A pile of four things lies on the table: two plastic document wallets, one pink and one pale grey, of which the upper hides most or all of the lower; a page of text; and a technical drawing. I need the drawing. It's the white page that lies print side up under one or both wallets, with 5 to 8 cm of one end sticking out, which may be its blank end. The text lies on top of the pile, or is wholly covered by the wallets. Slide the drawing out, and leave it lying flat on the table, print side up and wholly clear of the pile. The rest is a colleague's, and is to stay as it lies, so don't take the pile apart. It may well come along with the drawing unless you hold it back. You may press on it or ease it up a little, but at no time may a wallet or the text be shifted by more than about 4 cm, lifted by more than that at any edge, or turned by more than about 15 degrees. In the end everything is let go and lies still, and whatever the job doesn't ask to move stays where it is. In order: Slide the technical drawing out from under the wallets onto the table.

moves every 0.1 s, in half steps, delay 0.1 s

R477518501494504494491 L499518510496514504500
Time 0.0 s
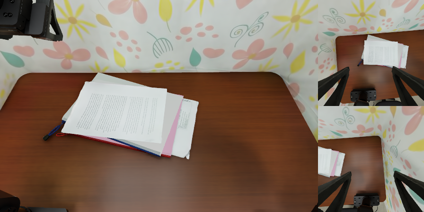C554 R593556319503588547600499496090 L444555324505588548600498494090

R455538501487508490491 L496538521493530510500
R438554501484510488486 L494556530492538512493
R441556501486516486490 L497562535492540512493
R449556504488520486494 L501558537495542509500
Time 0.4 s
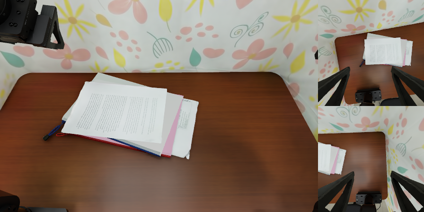C554 R582564319506591540600495498072 L442562327505591542598503482083

R472538506494520489500 L505534530499532504500
R472540506494520489491 L503536528499530504500
R465542508494520489491 L501542528497532506500
R445556506490516488495 L498556531496536507500
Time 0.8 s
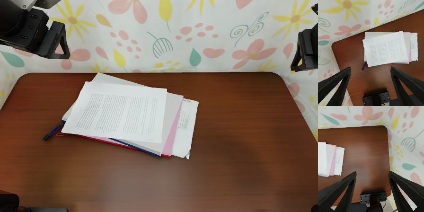C554 R575570319512593535599490493064 L442569331509592539594505467083

R465544505493514490500 L499542524497528506500
R468542505494516489490 L501542523497528506493
R463542504493516487490 L502542524499530504493
R446556504490514485495 L498556526496534507500
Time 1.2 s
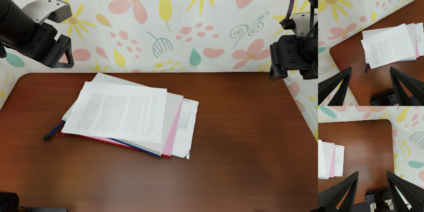C554 R567577320517594529598485489054 L441576334510593535589507455077

R462544502491512489500 L498546520496526504500
R466542501493514487491 L500546520496528504500
R463542501494514486491 L500546520497530506500
R448556500490512485495 L499558521494534506500
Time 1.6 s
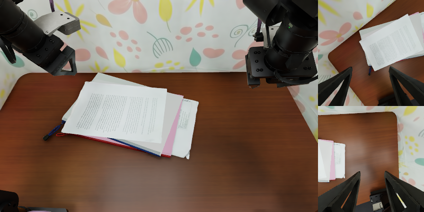C554 R558585320523595523597480487046 L441584337511594531582509443077

R463540501493510487500 L499548516494526506500
R463534504496512490491 L499548516496526504493
R459530508497514489491 L500548514496530504493
R444544507494512486494 L497562514494534506500
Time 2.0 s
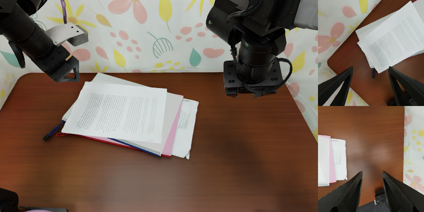C554 R550594321527595517596476484037 L441592340511596527573510433071

R462538499493508487500 L499550510493526504500
R467538497491510486490 L499550507493526504500
R465536499491512486491 L500550508494528503500
R449550501488510483495 L499564507493532504500
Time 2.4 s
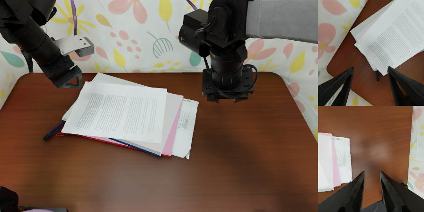C554 R542601323531594512594472481028 L440600342511597522563511423071

R466540492488506486500 L499552504492526503500
R471540487487508485491 L500546503493526504492
R469540487487510485491 L500542503493528504492
R453554491484510485495 L499550501492532506500
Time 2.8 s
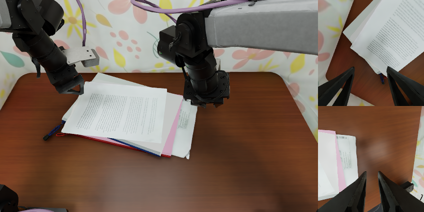C554 R534609324535593507592467479019 L440607343510598518553510416063

R470544482484506485500 L498542496493526504500
R475544479480508483490 L498542493490530507500
R477542481480510481490 L498538493490534507500
R476540485481510482495 L498536496489532509500
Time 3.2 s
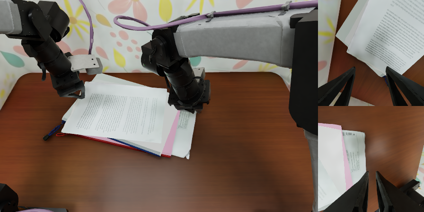C554 R526618326539592501590463477010 L440614343509599514540509409063

R484546476475510479496 L498540496488536510500
R494538472474510478500 L499534499490538510500
R498526476478508479500 L499526501492536509500
R509524470481506482500 L500526503493540510500
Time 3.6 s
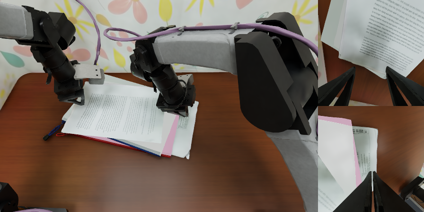C554 R520627327542590494587458476002 L439621342506600507525505403063

R518518467483502483500 L501524501492542512500
R518512470487500485500 L503520500492536509500
R518514473488500486500 L503518500489540512500
R518518476488500486500 L501514499489542512500
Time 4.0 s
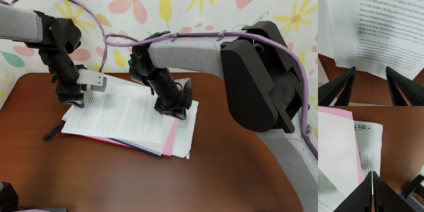C554 R520629326544590491586456475002 L439624343503600504507504400063

R518516476488500486500 L501510496488536510500
R518520476488498486500 L501512487489524506500
R516518477490498488500 L498512484490514504500
R516520477491498489500 L500514483492508503500
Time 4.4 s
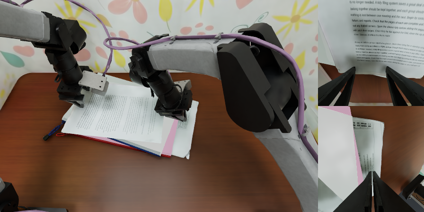C554 R521630325544589490586455475002 L440626344500600503494503400063

R516522477491498489500 L500520480490506502500
R515518478491498489500 L500520480490504502500
R514512480491498489500 L501518479490504502500
R514510480491498489500 L501514479490502502500
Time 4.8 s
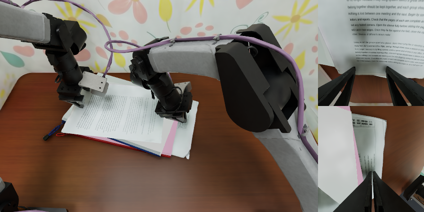C554 R521632325544589490586455475002 L440627344499600504493503400063

R514508480491498489500 L501512482490502502500
R514508480491498489500 L501512482490502502500
R515508478491498489500 L502510480490502502500
R514506480491498489500 L501510482490502502500
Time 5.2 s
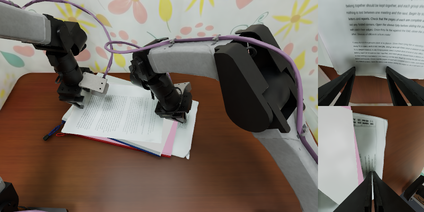C554 R521633325545589490585454476002 L440627344499600503492503400063

R514502483491500492500 L500506483492502500500
R512502487493500493500 L500504486493500502500
R508502491494500494500 L498502490
R506502494 L500500494
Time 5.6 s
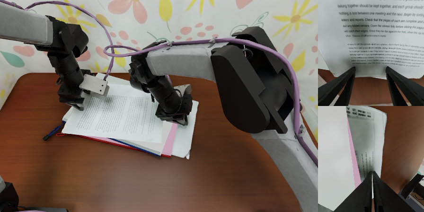C554 R522633323548587487584450478002 L440628342498600500492500400063

hold
hold
hold
hold
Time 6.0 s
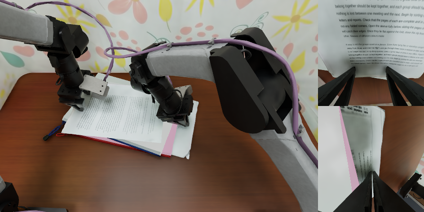C554 R523633322549586487583449479002 L440628342498600499492499400063

hold
hold
hold
hold
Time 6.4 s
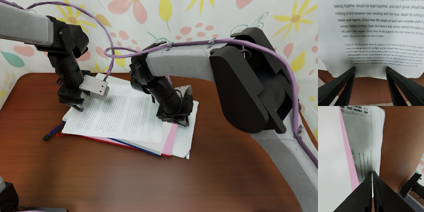C554 R523633322549586486583449479002 L440628342498600499492499400063

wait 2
R497506500 L499506499
R499510499 L498512496
R500516497 L500518492
R501524496 L498522487
R507530493 L498518490
R514534488 L496514490
R522536488 L496512490
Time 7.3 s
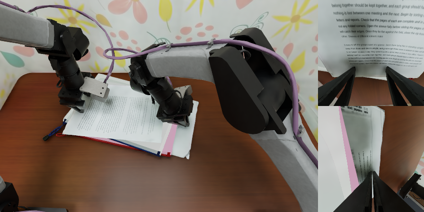C554 R524633322551585488583448479002 L440630341498600500492500400063

R525540488 L494512492
R518540493500504506500 L494512492
R517538497500504506500 L494512492
R517536500499504507500 L496512490
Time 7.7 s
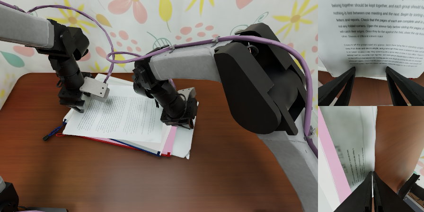C554 R526633320551585489583448479002 L440630341498600500492500400063

R521534498497504506500 L494512492
R520534500497504506500 L496512490
R518530501499504504500 L494512492
R517526502499504504500 L494512492
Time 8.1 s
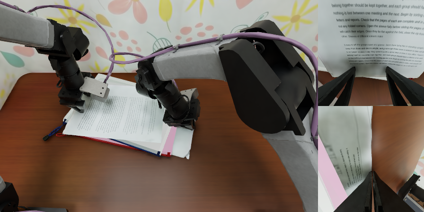C554 R528633319551585489583448480002 L440630341498600500492500400063

R516524504499504504500 L494512492
R513526504499504504500 L496512490
R500500500500500500500 L500500500
R500500500
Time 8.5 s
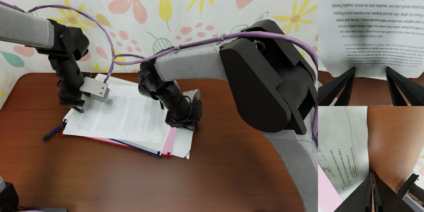C554 R530633318552584487582447480001 L440630341498600500492500400063

hold
hold
hold
R493502516502498516506 L498508496
R488502530506496531506 L498514490
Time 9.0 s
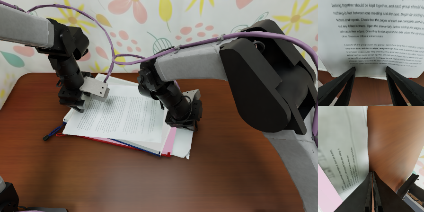C554 R530633318552584487582446480002 L440629341498600500492499400063

R481498532510492545510 L498520487
R474496533514490558508 L498524484
R467494532514488563514 L497522486
R458492532517484566510 L497522486
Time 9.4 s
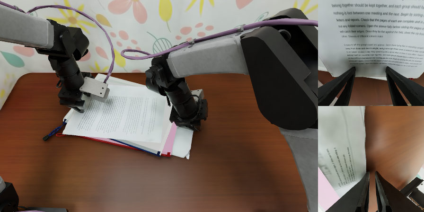C554 R531633318538592487590460483016 L440630341498600501492500400063

R450492535517482569515 L497522486
R441492535520482572510 L498522484
R440492537519482573506 L498522484
R441494535519480573500 L497522486
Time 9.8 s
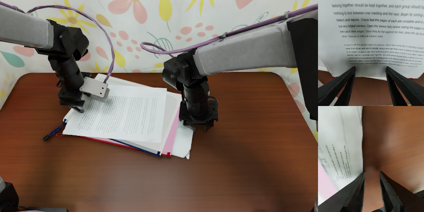C554 R532633318516598489597482486030 L440630341498600501492501400063

R447494532519484567500 L497522486
R450496529518486562500 L498522484
R454498525515490545500 L498522484
R457500522513494529500 L497522486
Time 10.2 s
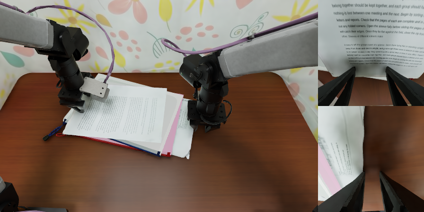C554 R532633318496600491599503488030 L440629341498600501492501400063

R450500524512494522500 L497522486
R445500525512494522500 L497522486
R441498527513494524500 L498522484
R436496530513494527500 L497522486
R430496533515494528500 L497522486
R424494536518492531500 L497522486
R424492536518492531500 L498522484
R424492536518492531500 L497522486
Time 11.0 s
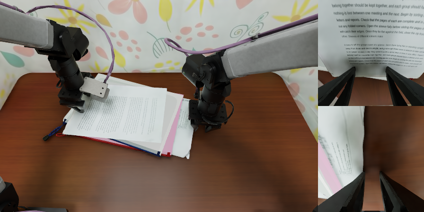C554 R532633318496599491599503488030 L440629341498600501492501400063

R424494536518492531500 L497522486
R424494536518492531500 L497522486
R424492536518492531500 L497522486
R424492536518492531500 L497522486
R424492536518492531500 L498522484
R424492536518492531500 L497522486
R424494536518492531500 L497522486
R424492536518492531500 L497522486
R424492536518492531500 L497522486
R424492536518492531500 L498522484
R424494536518492531500 L497522486
R424492536518492531500 L497522486
R500500500500500500500 L500500500500500500500
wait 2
R494500503
R494500503
R500492511506498511500 L500508497
R506486517510496518500 L498512496497500500500
R506476517512498522500 L498516493
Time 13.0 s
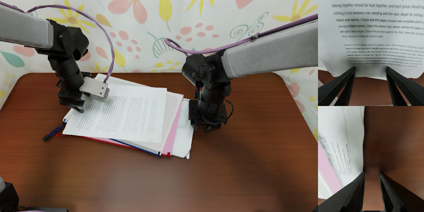C554 R532633318495599490599504488030 L440629341498600501492500400063

R503468514515500522500 L497522492
R483466517516500515500 L500520492
R464464523519502512500 L498520493
R454470531517502511500 L497520492
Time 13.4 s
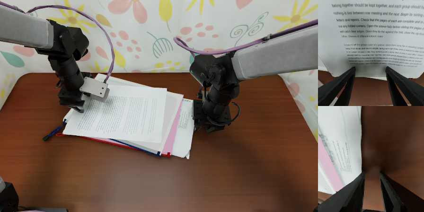C554 R533633318488599492599511487030 L440629341498600501492500400063

R446478534516500510500 L498520493
R457480534514500508500 L498520493
R468490530513502507500 L498520493
R475496523511502505500 L498520493
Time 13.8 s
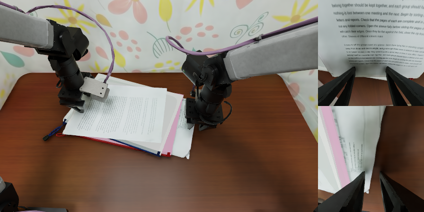C554 R527633319486599494598513488030 L440629341498600501492500400063

R479498522510502504500 L498520493
R481502517509500503500 L498520493
R475502518507498504500 L498520493
R469502518506498506500 L497520492
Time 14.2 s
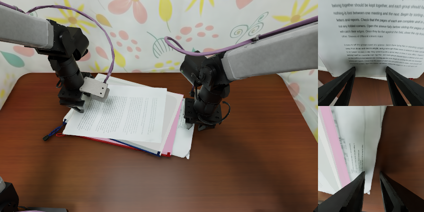C554 R527633319488599494598511487030 L440629341498600501492500400063

R469502518507498507500 L498520493
R468500519510498510500 L498520493
R465498522510496512500 L497520492
R462496522512496514500 L498520493
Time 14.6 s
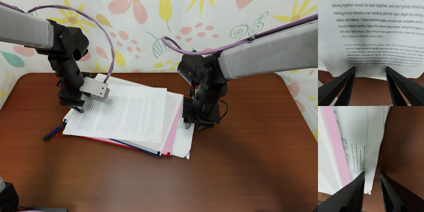C554 R526633320488599494599511487031 L440629341498600501492500400063

R462496522512496514500 L498520493
R465496522510496512500 L498520493
R469496521510496512500 L498520493
R471496522512498511500 L498520493
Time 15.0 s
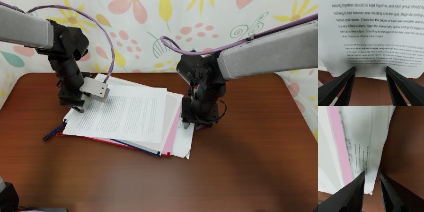C554 R525633320487599494598512487031 L440629341498600501492500400063

R472496520510498510500 L498520493
R472496520510498510500 L498520493
R475496520510498510500 L498520493
R479498519509498508500 L498520493
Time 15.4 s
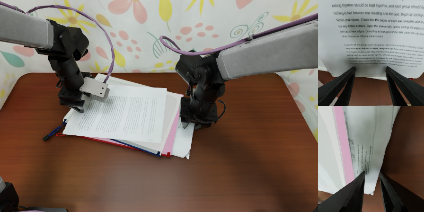C554 R524633320487599495598513488031 L440629341498600501492500400063

R479498519509498508500 L498520493
R479498519509498508500 L498520493
R479498519509498508500 L498520493
R479498519509498508500 L498520493
R479498519509498508500 L498520493
R479498519509498508500 L498520493
R479498519509498508500 L498520493
R479498519509498508500 L498520493
R479498519509498508500 L498520493
R477494527517498511500 L498520493
R475492537524498512500 L498520493
R474490539534498513500 L498520493
R471486539544500515500 L497520492
R470484540550502517500 L498520493
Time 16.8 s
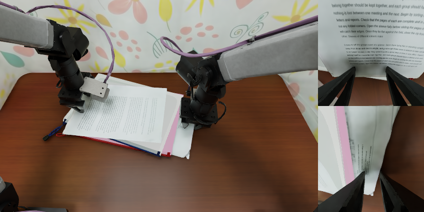C554 R524633320486599500598514489031 L440629341498600501492500400063

R470482540551502519500 L498520493
R470478540551502521500 L497520492
R470478540551504524500 L497520492
R468476539551504524500 L498520493
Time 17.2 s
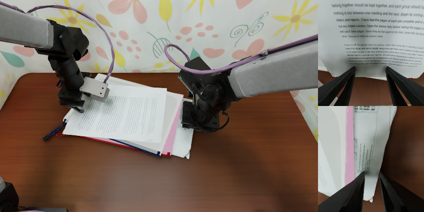C554 R524632320482597518598520492031 L440629341498600501492500400063

R470474537550506526500 L498520493
R471474536549506527500 L498520493
R472474532545506529500 L498520493
R474474530539512529500 L498520493
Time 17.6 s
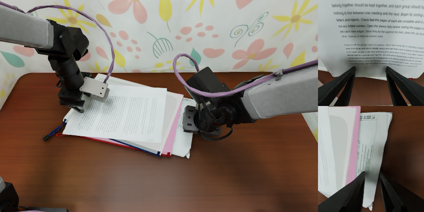C554 R524632321476591535596528494031 L440629341498600501492500400063

R477476525532516528500 L498520493
R479478522522526529500 L498520493
R500500500500500500500 L500520492
R500500500500500500500 L498520493
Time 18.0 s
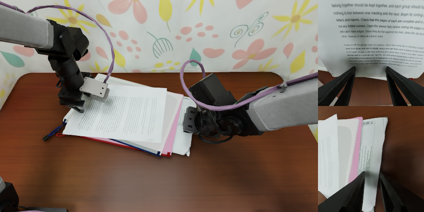C554 R524631322474586544594534490031 L440629341498600501492500400063

R492496500496494496500 L498520493
R493496502 L498520493
R494496500 L498520493
R493496499 L500520492
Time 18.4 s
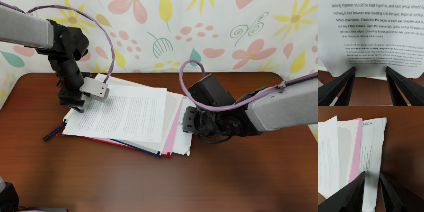C554 R523631322475587542594531490031 L440629341498600501492500400063

R493494499 L498520493
R494494500 L498520493
R490492504500506506500 L498520493
R486488509503514511500 L500520492
R483484512505526518500 L498520493
R479480513508534524500 L498520493
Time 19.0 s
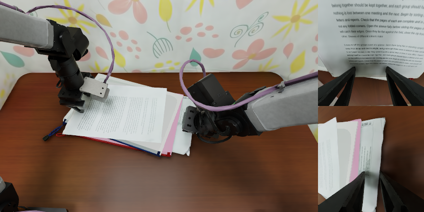C554 R523631323476587543593533485031 L440629341498600501492500400063

R478480512508534527500 L500520492
R476478510508530532500 L498520493
R475478506504518537500 L500520492
R472478503501510540500 L500520492
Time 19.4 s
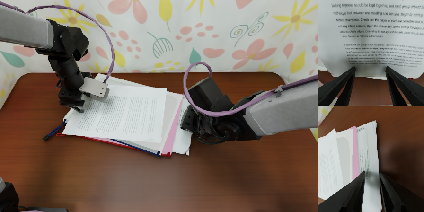C554 R523631324477584549587540472031 L440629341498600501492500400063

R472476501498496542500 L500520492
R469476498495486545500 L498520493
R472476495494480547500 L500520492
R473476491493476545500 L500520492
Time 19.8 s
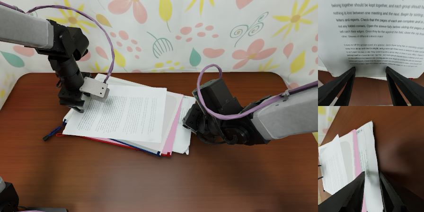C554 R523630324465580548580553470031 L440629341498600501492500400063

R477480486491472544493 L500520492
R481484482488470541493 L500520492
R484486482491468538492 L500520492
R485486481491464536500 L500520492
